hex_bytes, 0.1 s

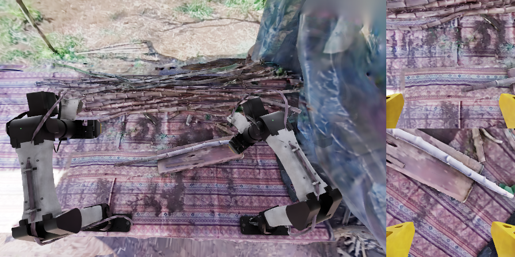R 204 736 381, -13 95 27, 76 -8 65, 75. L -389 649 378, 1 86 52, 100 -1 0, 94. Camera 957, 1 86 51, 100 -1 0

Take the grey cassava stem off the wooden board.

8E67658C485B7B5693480800800800800800800000
